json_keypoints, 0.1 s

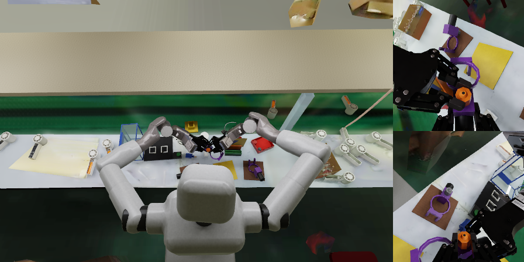R 385 -48 184, -20 75 -63, 72 55 43, 20. L 411 -40 155, -16 -80 -58, -60 55 -58, 30. Camera -139 25 1234, 52 -1 -85, -1 -100 0
{"right": {"points": [409.6, -137.9, 259.8, 371.2, -58.9, 175.6, 399.7, -37.0, 192.6]}, "left": {"points": [430.5, 56.1, 225.1, 396.1, -25.9, 140.8, 426.1, -53.3, 169.9]}}

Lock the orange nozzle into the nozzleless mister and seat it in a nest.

{"right": {"points": [394.7, -147.2, 251.3, 373.7, -53.9, 178.1, 389.0, -45.1, 187.6]}, "left": {"points": [418.2, 63.0, 215.8, 399.8, -35.4, 148.8, 413.1, -44.1, 160.9]}}
